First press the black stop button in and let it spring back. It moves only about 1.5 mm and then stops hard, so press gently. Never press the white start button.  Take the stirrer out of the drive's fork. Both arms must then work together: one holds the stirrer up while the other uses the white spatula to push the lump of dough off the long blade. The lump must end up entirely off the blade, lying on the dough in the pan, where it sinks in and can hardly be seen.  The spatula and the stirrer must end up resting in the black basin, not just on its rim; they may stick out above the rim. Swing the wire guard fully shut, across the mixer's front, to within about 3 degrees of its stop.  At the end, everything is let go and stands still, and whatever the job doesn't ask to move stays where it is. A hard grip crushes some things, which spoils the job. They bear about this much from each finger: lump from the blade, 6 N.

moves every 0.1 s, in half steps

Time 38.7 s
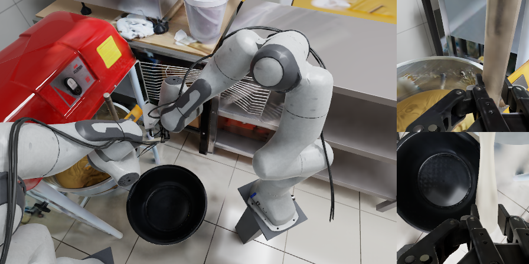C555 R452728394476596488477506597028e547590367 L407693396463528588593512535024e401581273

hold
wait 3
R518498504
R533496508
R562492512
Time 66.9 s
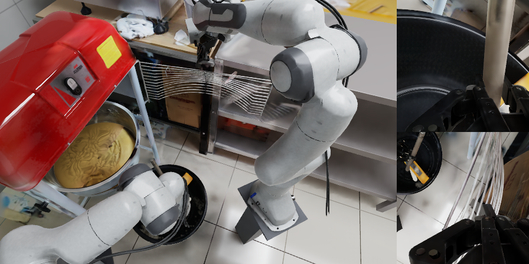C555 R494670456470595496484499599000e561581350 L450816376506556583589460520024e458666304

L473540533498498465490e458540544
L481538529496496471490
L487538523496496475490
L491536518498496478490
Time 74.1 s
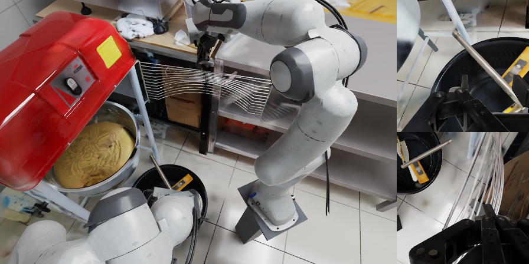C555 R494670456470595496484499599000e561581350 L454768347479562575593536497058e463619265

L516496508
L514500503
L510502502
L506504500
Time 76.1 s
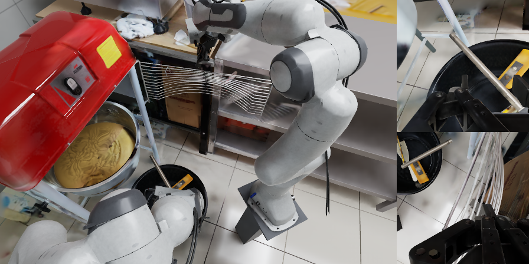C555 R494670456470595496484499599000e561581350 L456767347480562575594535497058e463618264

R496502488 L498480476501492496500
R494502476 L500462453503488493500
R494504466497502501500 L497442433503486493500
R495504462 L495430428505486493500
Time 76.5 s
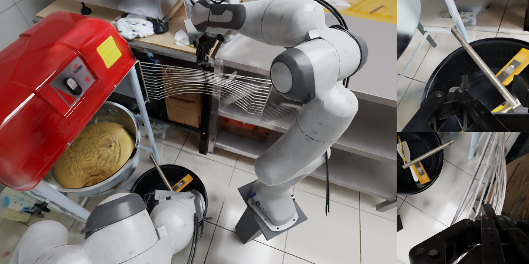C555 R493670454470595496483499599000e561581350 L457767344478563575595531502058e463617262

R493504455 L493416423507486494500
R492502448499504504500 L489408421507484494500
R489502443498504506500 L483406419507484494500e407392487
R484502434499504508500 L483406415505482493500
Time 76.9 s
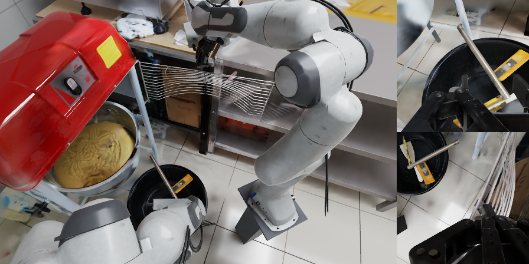C555 R493670448470595494483501599000e562580345 L459757332474562574596525512058e456607255

R478502428498504510500 L482406412505482493500
R473502424500506513500 L481406414504482495500
R466502419501506513500 L481404414504484495500
R461500415501508513500 L481406414506484496500
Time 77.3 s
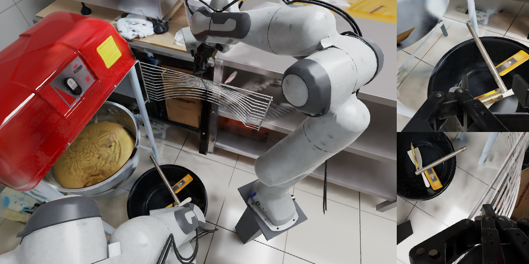C555 R490670438468594493483502599000e565579339 L459748321470562573595520522058e445597253

R458500412501508515500 L481408414506484496500
R451500409501508515500 L481408414506484496500
R446500409503508516500 L482408416505484493500
R446500411503508516500 L481408418505484493500
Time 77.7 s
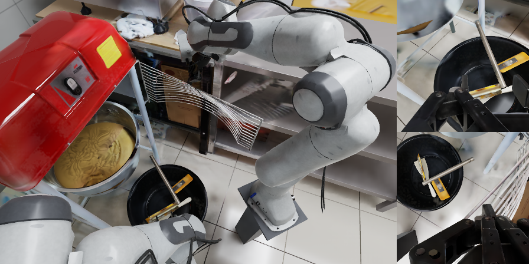C555 R484670426463593493484502599000e567578331 L459738308466562571594515532058e434589251

R442500416503508516500 L481408420505484493500
R438500419501508515500 L480408422507484494500
R436500425501508515500 L480410422507484494500
R430500429500508517500 L479410424507484494500
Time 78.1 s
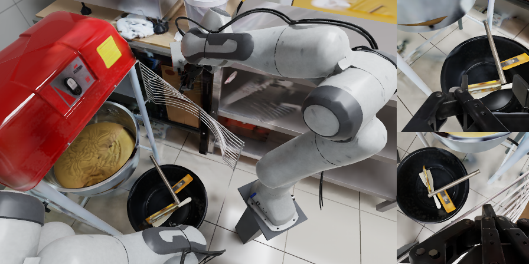C555 R475670414459591493485501599000e570579325 L460728297462562569591510540058e424584251

R426500434500508517500 L479412424507482492500
R425500438501508515500 L480412427507482492500
R419498442499508515500 L482412429507482492500
R415498447499508515500 L487412431510482491500
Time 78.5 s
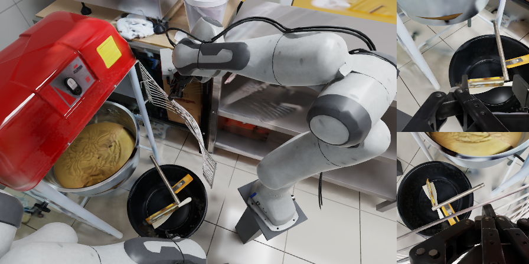C555 R464670404454589493486500599000e570579323 L459719285459563566587506549058e415581251

R416498451498508516500 L490416436510482491500
R408500459498510516500 L491428450509486493500
R404502466498510516500 L491438462508490496500
R404506473497508514500 L490448475507492498500
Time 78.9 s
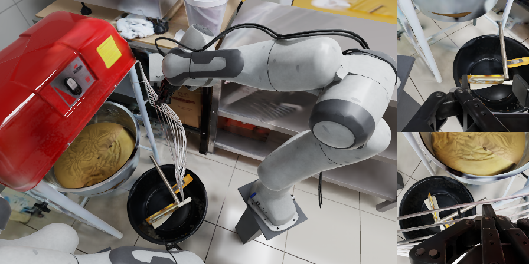C555 R453669397449586494487499599000e569579323 L459712276457564564584502554058e409580252

R396506480497508514500 L488458487509494499500
R388502486496508516500 L489466496508496501500
R386502492494508515500 L489470502508496501500
R379500498494508515500 L489474502506498502500
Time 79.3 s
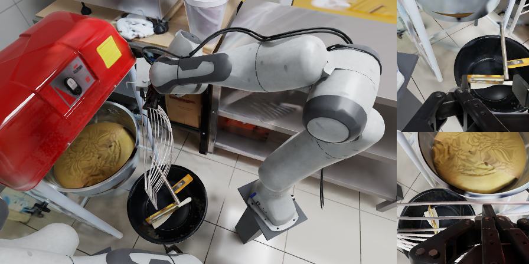C555 R441670393445584495488499599000e564579327 L459711275457564564583501556058e408580252

R378500501494508515500 L490474503506498502500
R391500506494508515500 L490474503506498502500
R393500511494508515500 L492476504
R403502515495508513500 L495484502
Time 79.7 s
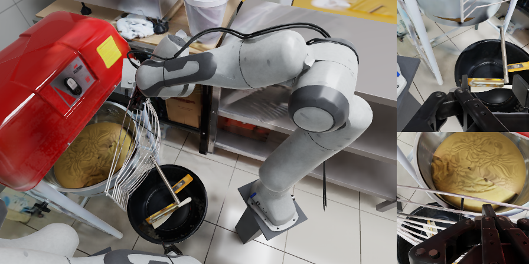C555 R428669392442581495489499599000e558579333 L458708275456562565583500556058e407579252

R420502515496508511500 L497492503
R426504515497506509500 L497498503
R434502516497506509500 L497502503
R439502516497506507500 L497504503
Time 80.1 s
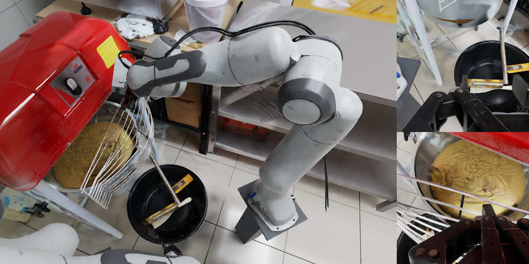C555 R420669393439579494490499599000e553580338 L458707275456562565583500556058e406579253

R451504516497506507500 L497504501
R456504516498506506500 L497504501
R460504515498506506500 L497504501
R461504513498506506500 L497504501
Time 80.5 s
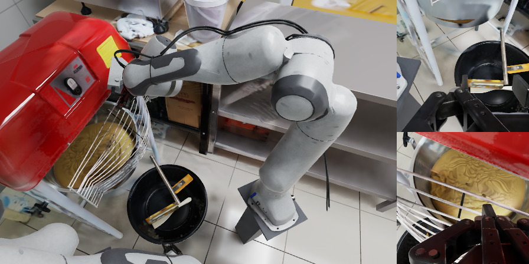C555 R416669394438578494490500600000e550581341 L458707275456562565582500557058e406579253

R461504513500506506500 L498504499
R466504511500506504500
R466504511500506504500
R466504511500506504500
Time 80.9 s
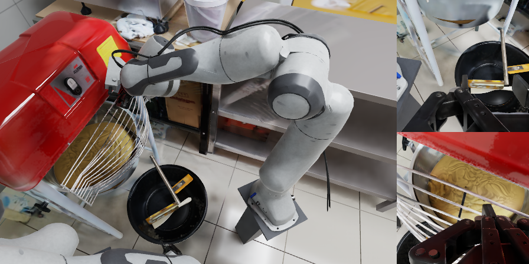C555 R413669394437577494490500600000e549582342 L457707275455562565582500557058e406579253

R471506510499506504500
R474506512499506502500
R479508511499506502500
R481508510501506503500
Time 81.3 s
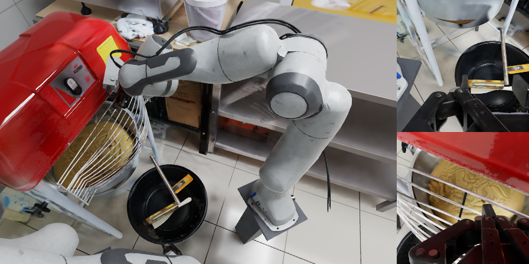C555 R412669394437577494491500600000e548582343 L457707275455562565582500557058e406579253

R484506509501506503500
R484506509
R486506508
R491506507
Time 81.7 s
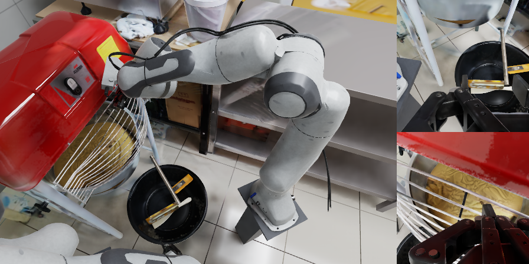C555 R410669394436577495493500600000e547582344 L457707275455562565582500557058e406579253

R495504507
R500500506
R503498503
R504498501
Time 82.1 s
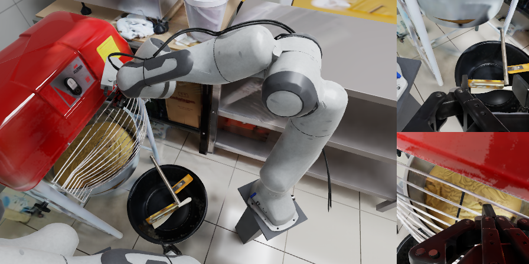C555 R409670395436576496493500600000e546583344 L457707275456562565583500556058e406579253

hold
R503498497
R503498497
R503498497
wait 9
R524490494500500500540
R542482490500500500540
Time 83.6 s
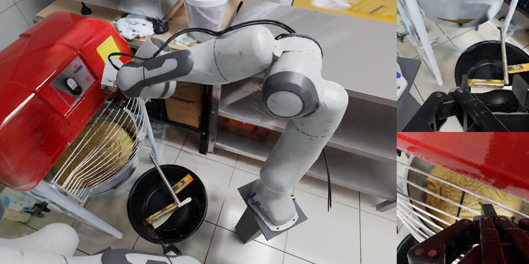C555 R410669395436577496493500600007e548582343 L457708275456562565583500556058e406579252

R578458484500500500540
R610440481498498499540
R632424479498498499533
R643416478499498502524
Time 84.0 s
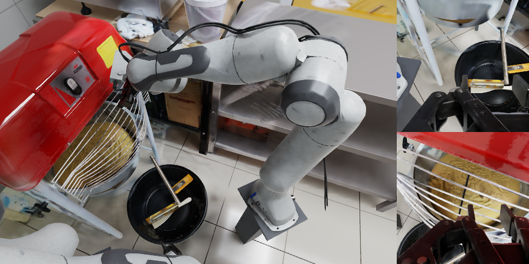C555 R422661394436577496494500600041e557580335 L457708275456562565583500556058e406579252

R627428479499498502516
R608444480499498502507
R572472484
R540494489
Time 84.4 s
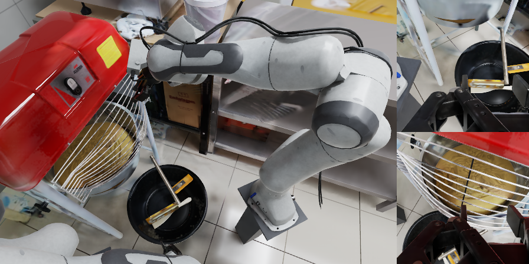C555 R436651392436577497495500600052e569579323 L457708275456562565583500556058e406579252

R517508494
R505514498
R500512500
R499508504
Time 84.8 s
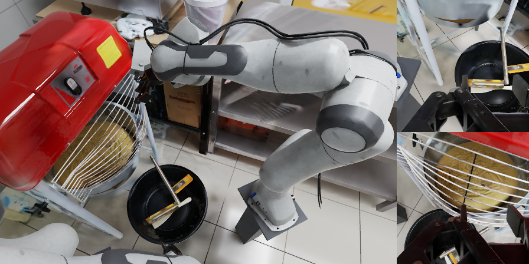C555 R438652391436577496494501600052e571579321 L457708275456562565583500556058e406579252

R497504503
R495502502
R494500500
R494500500
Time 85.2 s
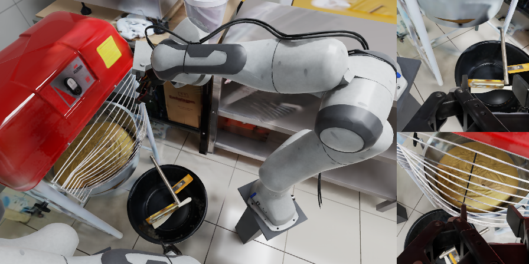C555 R438652391436577495493501600052e570579321 L457708275456562565583500556058e406579252

R494498500
R495498502
R497496503
R496496505
R497496503
R497498501
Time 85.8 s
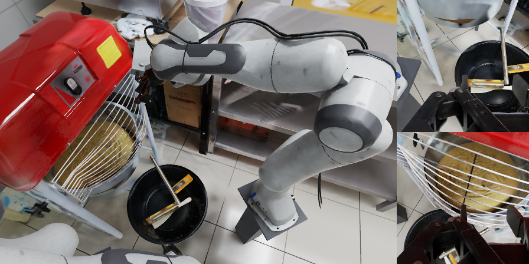C555 R438652391436576495493500600052e570579322 L457708275456562565583500556058e406579252

hold
hold
hold
hold
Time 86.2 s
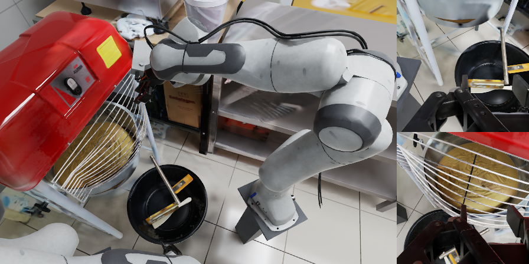C555 R438652391436576495493501600052e570579322 L457708275456562565583500556058e406579252

hold
hold
hold
hold
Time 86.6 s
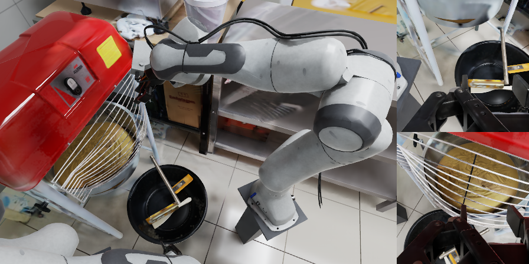C555 R438652391436576495493501600052e570579322 L457708275456562565583500556058e406579252

hold
hold
hold
hold
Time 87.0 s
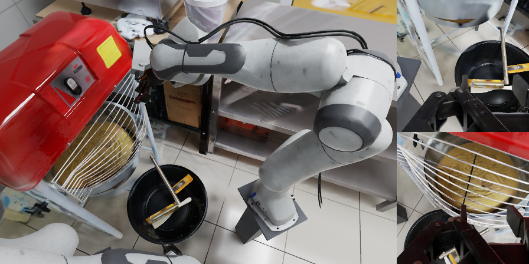C555 R438652391436576495493501600052e570579322 L457707275456562565583500557058e406579252

done
